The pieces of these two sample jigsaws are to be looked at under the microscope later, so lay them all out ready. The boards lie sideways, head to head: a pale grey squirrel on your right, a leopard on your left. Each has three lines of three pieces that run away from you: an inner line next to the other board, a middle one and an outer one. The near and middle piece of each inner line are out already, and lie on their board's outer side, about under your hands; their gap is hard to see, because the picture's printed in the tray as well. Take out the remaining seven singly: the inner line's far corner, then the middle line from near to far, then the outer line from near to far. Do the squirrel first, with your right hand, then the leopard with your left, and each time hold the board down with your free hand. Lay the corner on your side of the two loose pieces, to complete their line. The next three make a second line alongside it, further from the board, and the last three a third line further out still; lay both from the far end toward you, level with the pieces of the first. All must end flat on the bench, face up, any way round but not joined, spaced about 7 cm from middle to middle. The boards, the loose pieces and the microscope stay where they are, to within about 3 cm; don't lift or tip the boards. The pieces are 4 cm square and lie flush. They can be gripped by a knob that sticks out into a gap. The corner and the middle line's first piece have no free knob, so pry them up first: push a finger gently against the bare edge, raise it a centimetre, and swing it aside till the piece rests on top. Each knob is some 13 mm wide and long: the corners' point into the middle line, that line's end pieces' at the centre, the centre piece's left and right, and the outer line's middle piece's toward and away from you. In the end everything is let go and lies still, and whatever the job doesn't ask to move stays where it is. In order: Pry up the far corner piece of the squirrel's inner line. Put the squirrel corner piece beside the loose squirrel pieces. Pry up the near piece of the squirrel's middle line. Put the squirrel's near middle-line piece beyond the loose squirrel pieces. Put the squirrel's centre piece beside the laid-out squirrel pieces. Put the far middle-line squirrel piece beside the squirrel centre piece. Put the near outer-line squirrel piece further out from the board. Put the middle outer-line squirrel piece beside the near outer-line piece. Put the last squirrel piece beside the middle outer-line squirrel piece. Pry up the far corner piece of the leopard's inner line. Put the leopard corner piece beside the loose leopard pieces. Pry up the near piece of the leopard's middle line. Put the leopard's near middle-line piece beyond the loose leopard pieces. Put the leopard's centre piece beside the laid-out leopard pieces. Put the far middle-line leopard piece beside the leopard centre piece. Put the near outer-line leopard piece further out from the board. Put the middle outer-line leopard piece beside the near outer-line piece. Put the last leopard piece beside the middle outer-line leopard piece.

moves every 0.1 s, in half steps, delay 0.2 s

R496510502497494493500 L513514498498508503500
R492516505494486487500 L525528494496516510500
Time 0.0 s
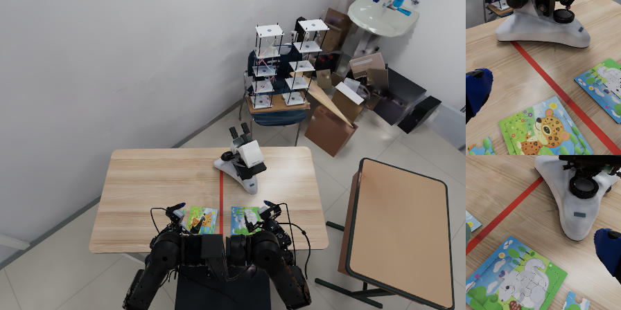C560 R528781348451535580584494554101e557746253 L462775341560521577579495439102e423746251

R488526509492480483465 L537544493494524513460
R484532511491478480465 L547552492494528513460
R486526510493484484479 L536542494495522511460e480514537
R485522512492484486500e527504540 L536542494496520510471e481514538
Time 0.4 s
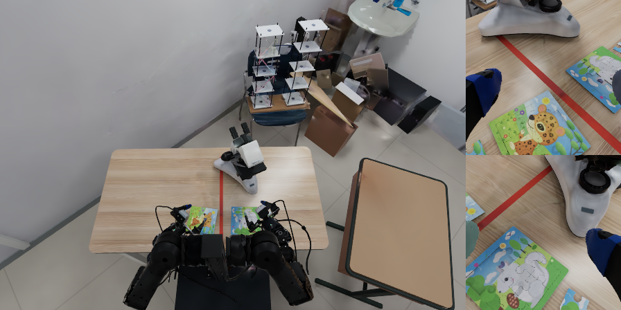C560 R525787348446545571576490564070e560747258 L469783340569528567571498429069e421749256

R485530512492482483500e530504547 L542552493496522514484
R487528513493482484500 L539550494495520511495
R487528513493482484500 L541546495496520510500
R484530514493480481500 L546552493495524511500
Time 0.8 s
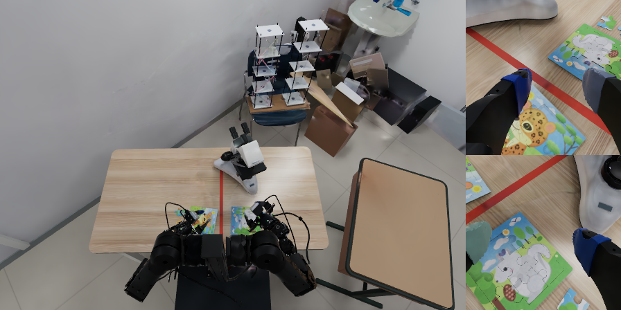C560 R522793350443555561567488573067e564749265 L477791338575535556559500420041e420753263

R487526513493484484500 L542548493495520511500e500522545
R486526515493484484500e516502550 L541548495495520511500e499520547
R484532514492480483500e516502557 L545554492494524513500
R489528514493482484500 L538550495497520512500
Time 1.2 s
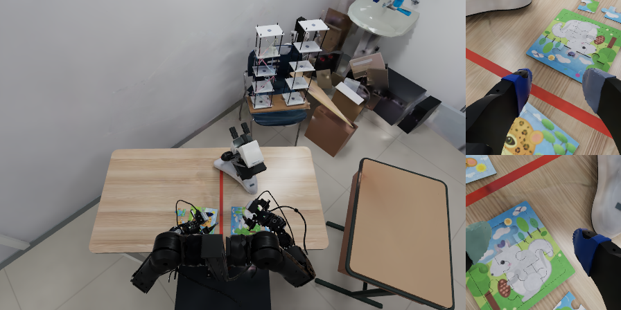C560 R518800351443565550556486582067e565751273 L486801337580542543546501411041e422758271

R488526516493482484500 L542548493495522511500
R484530514494482482500 L545554492494524513500e516520554
R483524516495484485500e502502550 L541546495496520510500e514514553
R482526515492482486500e501498559 L539548494497522512500
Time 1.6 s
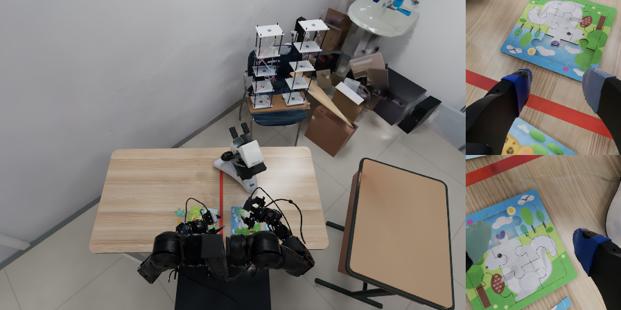C560 R516806352445574539544486589067e566753282 L494810335582549530533502406041e425762278

R487534518491478480500 L544554494496524514500
R490526517495484485500 L536540494495520511500
R481526519495482485500 L524534496496518510500e516504547
R481536516491478480500e480502567 L522534495496518510500e515500552
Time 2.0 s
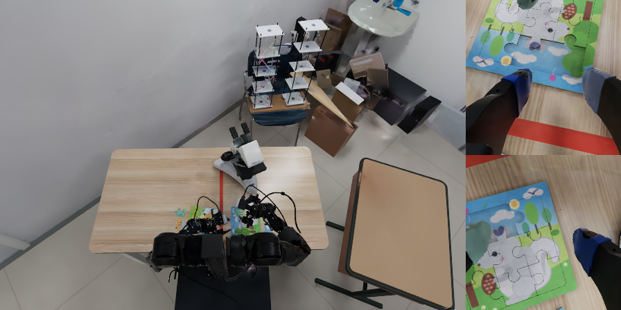C560 R513813354449582526529488595067e564754293 L504819334582556515517501401041e431766289

R482522515494486487500e491492556 L513524498498512508500
R488516516497486486500 L506514501
R491522515493484484500 L499516502
R483522513492482486500 L497518498
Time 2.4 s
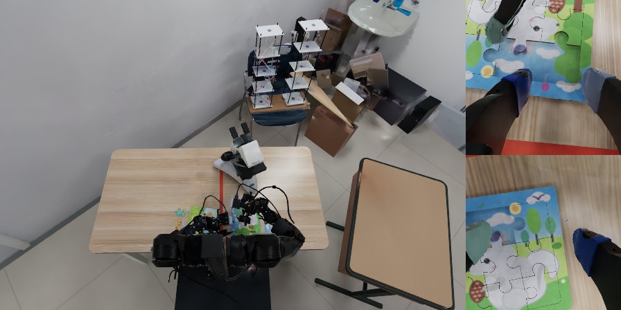C560 R510819355455588516518491598067e561755301 L506824333580560507508500400041e434766296

R487510513498490492500e490488539 L498510499e495494516
R492508509500492493500e496484537 L499504502e491494518
R499512509497490489500 L496502502
R496512510496490491500 L495502504
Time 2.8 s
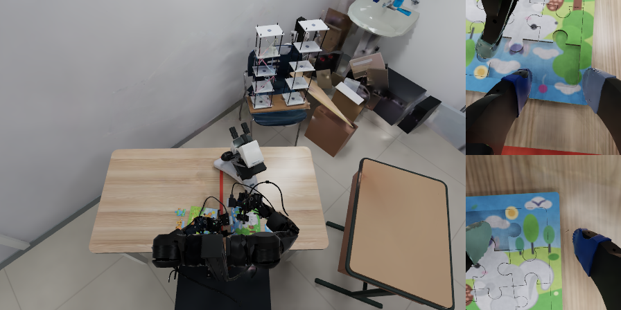C560 R508823356461592507508495600067e557755308 L507826333580560506508499400041e434766297

R490504508498492496500 L497502501
R494506506e498486522 L497502501
R497510505e502484520
R504512505 Le492494514
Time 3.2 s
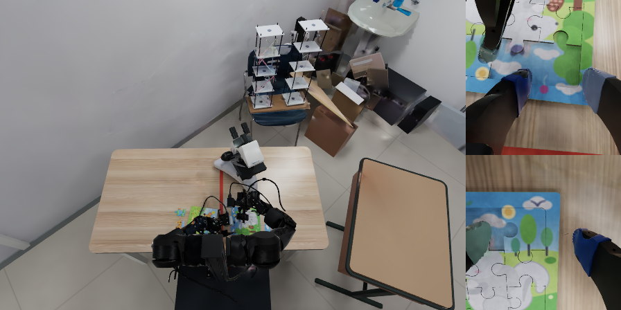C560 R507825357465594503503498600067e555753313 L507826333580560506508499400041e433766299

R504508505 Le492494514
R500502504
R495498504
R496498502
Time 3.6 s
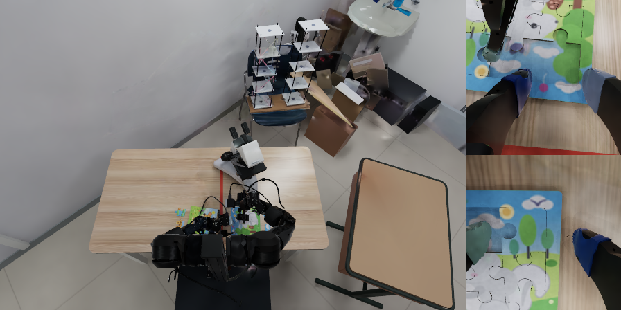C560 R508827357465594502502498600067e555752315 L507826333580560506508499400041e433765300

R498498503
R498498503
hold
hold
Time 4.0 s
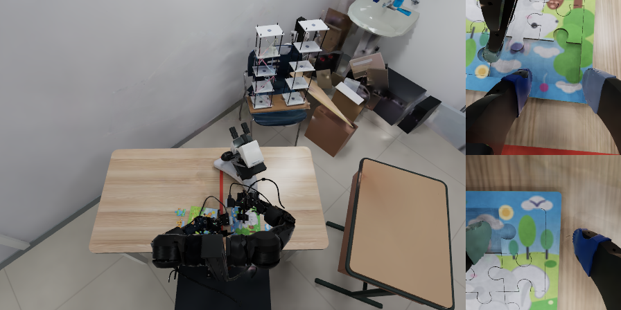C560 R508827357465594503502498600067e555752315 L507826333580560506508500400041e433765300

hold
hold
R496508500 L497510501
R493516500501498498500 L494520501
R494516499 L494522499
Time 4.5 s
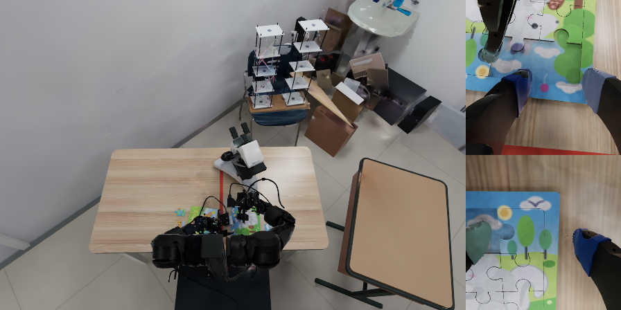C560 R507827357465594503502498600067e555752315 L506826333580560506508499400041e433765300

R497512498 L501512498
R500508500 L488520493
R501506498 L475530487
L472534485
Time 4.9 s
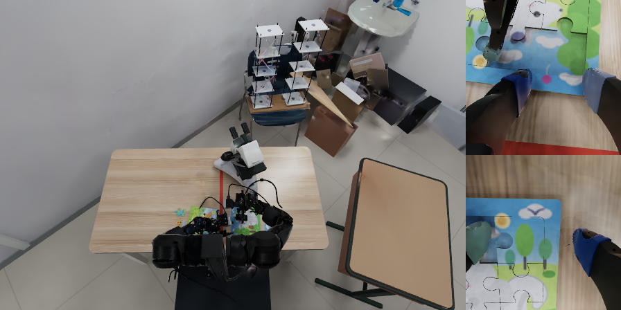C560 R506830357466594503501497600067e553753316 L505829334581559507509499400041e433765301

R503504499 L467538485501502510500
L461544483501502514500
L458548481498504518500
L454552479497504520500
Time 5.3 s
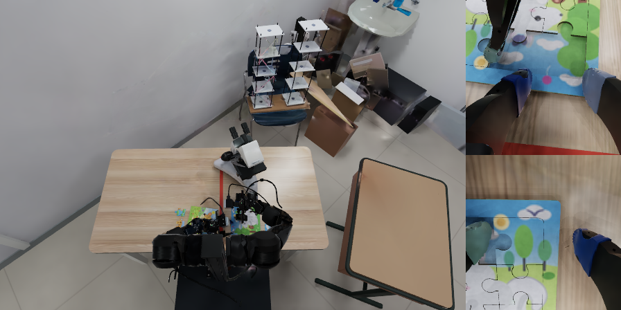C560 R506830358465594503501497600067e553753316 L505829334585552508510500400041e434765301

L450556478498504522500
L448558477499504525500
L445562475499506528500
L441566473499506528500
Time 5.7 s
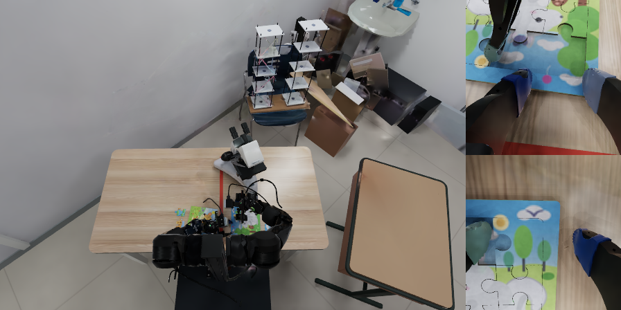C560 R506830358465594503501497600067e553753316 L505829334587548509511499401041e434765301

L441566473498506529500
L443566474497506531500
L443564474496506533500
L443564474498506534500
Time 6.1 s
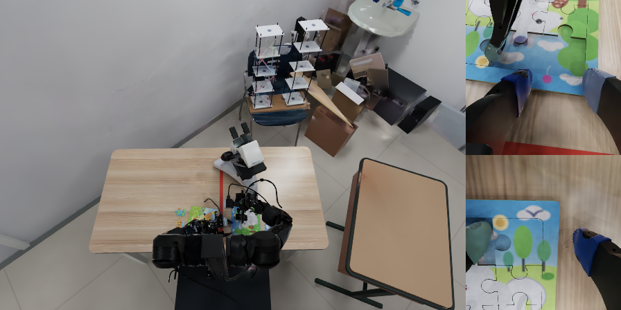C560 R506830358465594503501497600067e553753316 L505829334589546510511500401041e435765301

L443564474498506534500
L443564474498506534500
L443564474498506534500
L443566474498506534500
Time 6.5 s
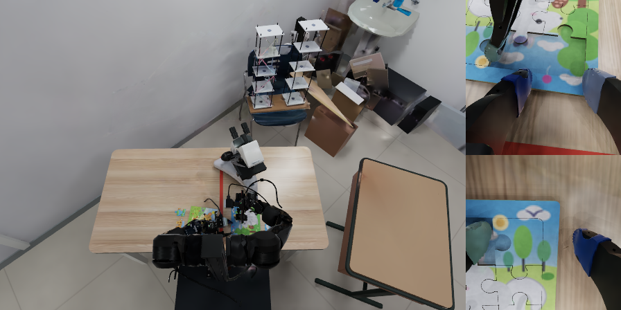C560 R506830358465594503501497600067e553753316 L505829334588546509511500401041e435765302

R501500506 L443564474496506533500
R501500510 L443564474496506533500
R502498513 L443564474496506533500
R503498511 L443566474496506533500
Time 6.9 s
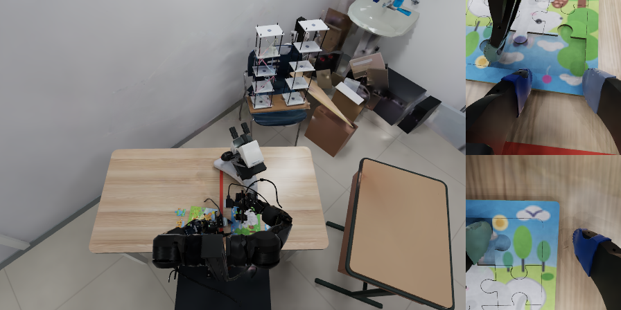C560 R506830358465594503501497600067e552753316 L505829334588546509511500401041e435765302

R502498508 L443564474498506534500
R503498507 L443564474498504534500
R503498507 L443564474498504534500
R503498507 L443564474497504531500
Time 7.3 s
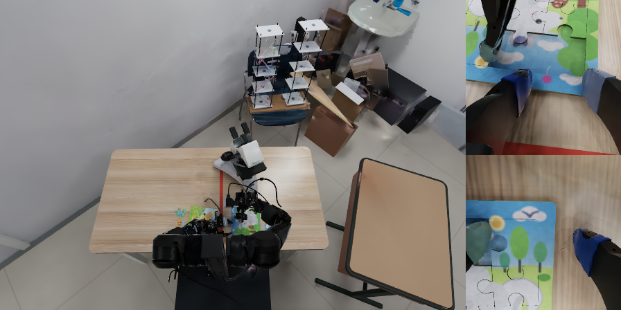C560 R506830358465594502501498600067e552753317 L505829334588546509510500401041e435765302

R503498507 L443564474497504531500
R503498507 L443566474497504531500
R501498506 L443566474496506533500
R501498506 L443564474498506534500
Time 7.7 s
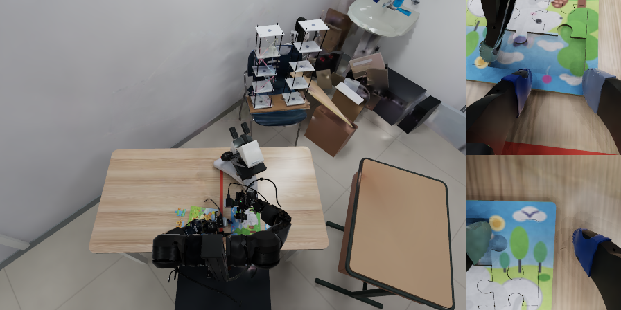C560 R506830359465594502501498600067e552753317 L505829334588546509511500401041e435765302

R501498506 L443564474498506534500
R502498504 L443564474498506534500
R502500504 L443564474498506534500
L443564474496506533500
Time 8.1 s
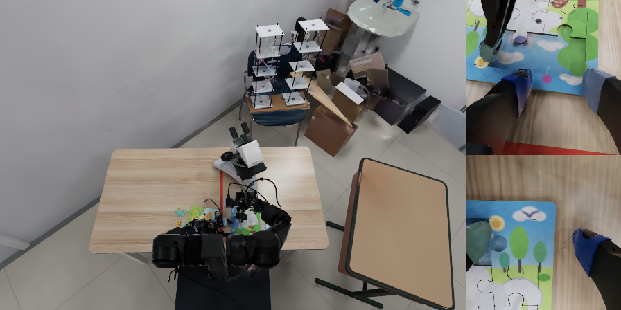C560 R506830359465594502501498600067e552753317 L505829334588546509511500401041e435765302

R500498504 L443564474496504533500
R500498504 L443566474496504533500
R500498504 L443564474496506533500
R500496504 L443564474496506533500
R500494504 L443564474496504533500
R498492503 L443564474496504533500
R495488504 L443564474496506533500
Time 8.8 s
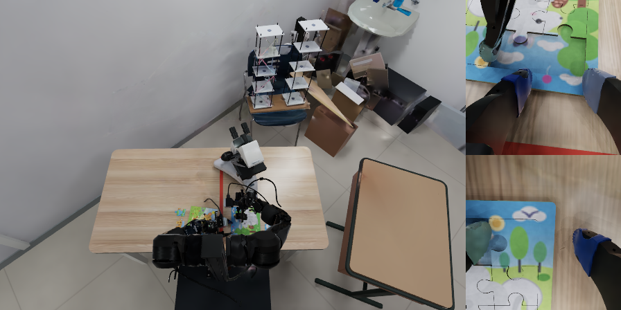C560 R506830359466594502500498600067e552753317 L505829334588546509511500401041e435765302

R497484505 L443564474496506533500
R497484505 L443564474496504533500
R496482507 L443564474496504533500
R494486506501510506500 L443566474496506533500
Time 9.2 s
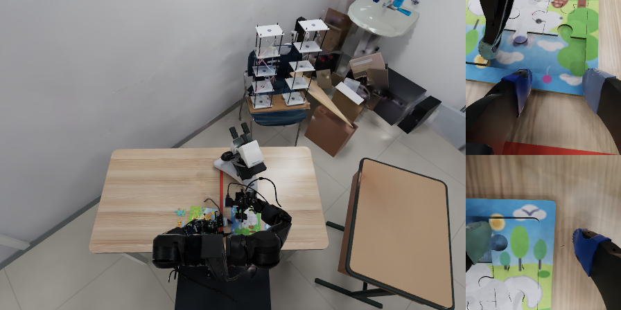C560 R506829359467594502501498600067e552753317 L505829334588546509511500401041e435765302

R494490506501518506500 L443564474496506533500
R495494504501528506500e511500490 L443564474498504534500
R495494504502534504500e509502489 L443564474498504534500
R498494503502532501500 L443564474497504531500
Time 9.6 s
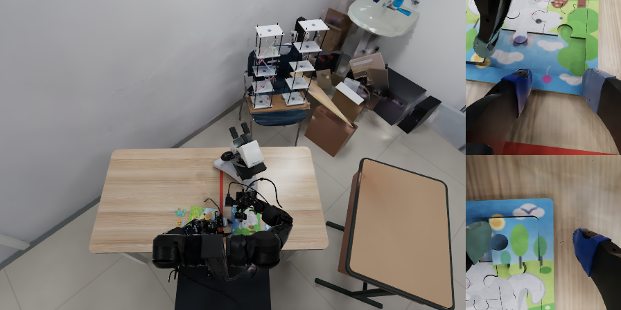C560 R506828359467594505509498600067e553753316 L505829334588546509510499401041e435765302

R496494502501532503500 L441566473497504531500
R494496501501520506500 L441566473497504531500
R494502501501506506500 L444564473496506533500
R494504494 L444566473496506533500
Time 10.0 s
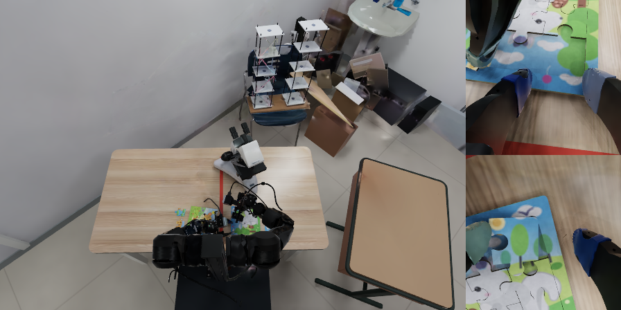C560 R506828359470594512530497595067e554754313 L505829334588546510511500401041e435765302

R492506490 L444566473496506533500
R491504485 L444564473496506533500
R487500480 L442564472498506534500
R486494477 L444564473498506534500
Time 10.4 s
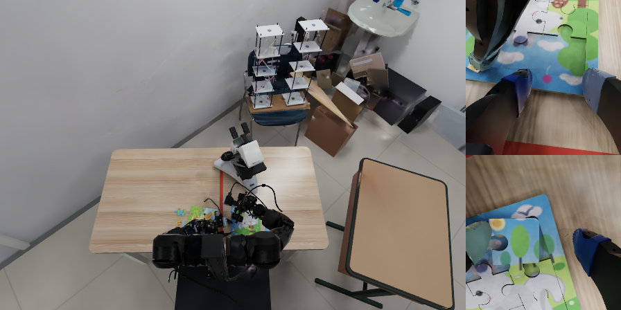C560 R506829359470594514533496594067e554754312 L505829334588546510511500401041e435765302

R488490478497496505500 L444564473496506533500
R500490477494496506460 L444566473496506533500
R514490478492498505460 L442566472496506533500
R525494478491498504470 L444564473496506533500
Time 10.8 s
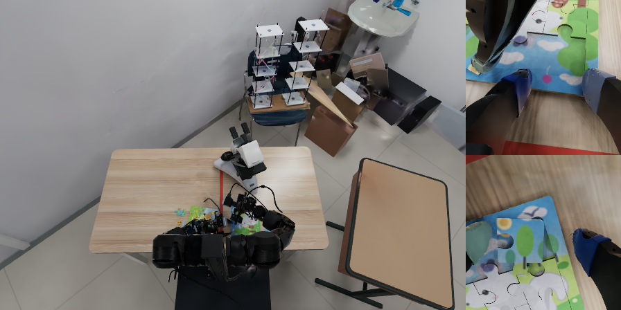C560 R506827358470594516532495594060e556754311 L505829334588546510511500401041e435765302

R524498477491498506489 L444564473496506533500
R521500478491498506500 L444566473496506533500
R513500480494498506500 L444564473496506533500
R506500483496498507500 L444564473496506533500
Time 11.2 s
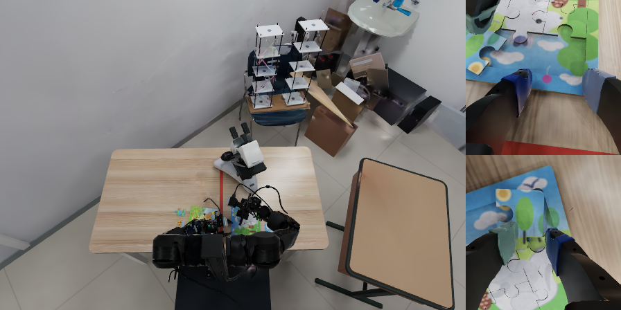C560 R513827355470595512533498594023e560752310 L505829334588546510511500401041e435765302

R503500483493496507500 L444564473496506533500
R503502483494496506500 L444564473496506533500
R501502487494498506500 L442566472496506533500
R498506487494498506500 L444564473496506533500
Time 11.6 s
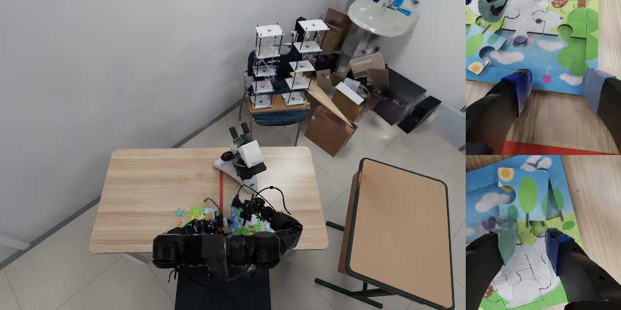C560 R515827354469594511533500595023e561751309 L505829334588546509511500401041e435765302

R493510489496498507500 L444564473496506533500
R490508489497498505500 L442566472496506533500
R488504485497496505500 L444564473496506533500
R485500486496496507500 L444564473496506533500
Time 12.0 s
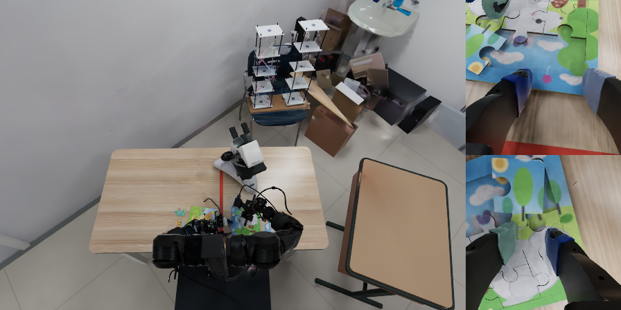C560 R517828354469594511534500594023e562751308 L505829334588546509511500401041e435765302

R487500487496498507500 L444564473496506533500
R488500488497498505500 L442566472496506533500
R487500487495496504500 L442566472496506533500
R492500490 L444564473496506533500
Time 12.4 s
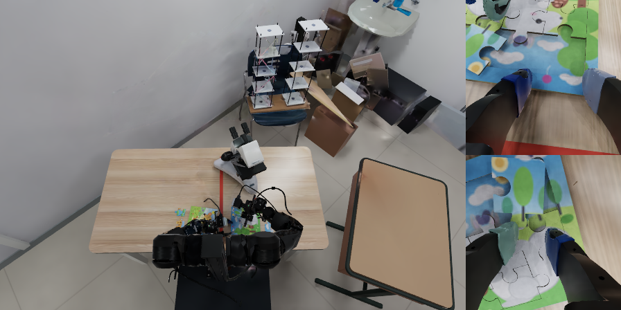C560 R516828354469594511533500594023e562751308 L505829334588546509511500401041e435765302

R493498496 L444564473496506533500
L444566473496506533500
L444564473496506533500
R496506495499504502500 L444564473496506533500
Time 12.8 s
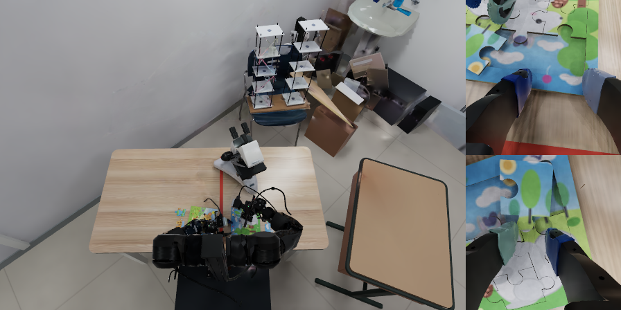C560 R516828353467594509532502595023e561752308 L505829334588546509511500401041e435765302

R492512490499508502500 L444564473498506534500
R492512490500506500500 L444564473496506533500
R494510494 L444564473496506533500
R500506500 L444564473496506533500
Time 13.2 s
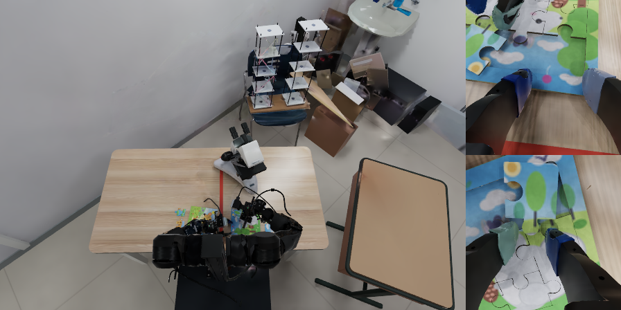C560 R514830351467594510535503594023e561752308 L505829334588546509511500401041e435765302

R500504500 L444564473496506533500
R503504499500500500485 L444564473496506533500
R503504499500500500485 L444564473496506533500
R504504498498502499493 L442566472496506533500
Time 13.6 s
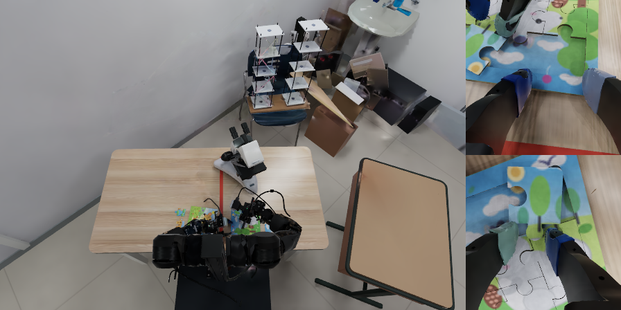C560 R514830352466594510535503594019e561753307 L505829334588546509511500401041e435765302

R502504497 L442564472496506533500
R501496498 L444564473496506533500
R498488499 L444566473496506533500
R498474499501500498504 L442566472496506533500
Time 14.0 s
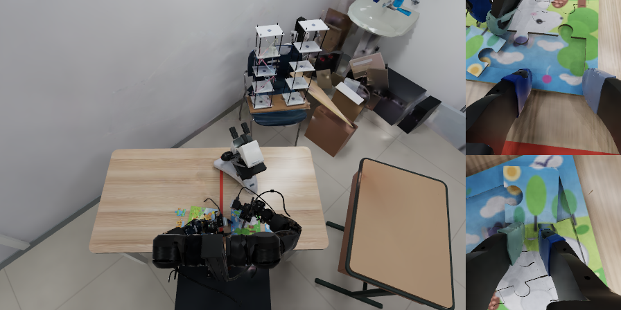C560 R514830352466594511536502593013e561753307 L505829334588546509511500401041e435765302

R499462502 L442564472496506533500
R500472507 L444564473496506533500
R502488508 L444564473496506533500
R501496506 L444564473496506533500
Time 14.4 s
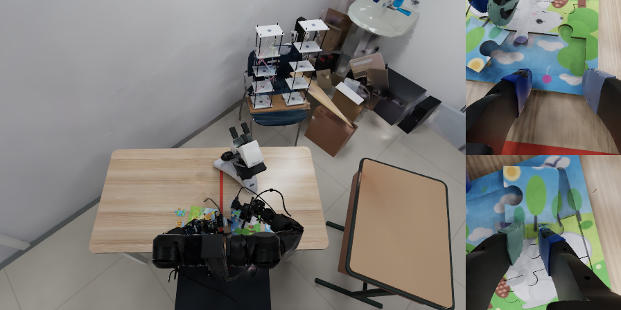C560 R513826351467594509535503594013e562752307 L505829334588546509511500401041e435765302

R500496507 L444564473496506533500
R500494507 L444564473496506533500
R500494507 L442564472496506533500
R500496504 L444564473496506533500
L444564473496506533500
L442566472496506533500
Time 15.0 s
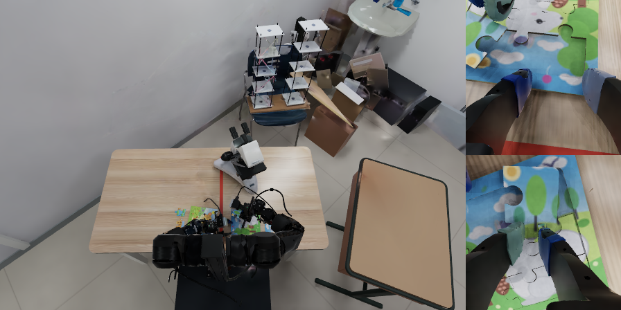C560 R514826351467594510535503594013e563751307 L505829334588546509511500401041e435765302

L442566472496506533500
R510498492500510500500 L444564473496506533500
R518496483500520500500 L444564473496506533500
R532498463497528501500 L444564473496506533500
R539500451497536501500 L444564473496506533500
R546502444498538499500 L442566472496506533500
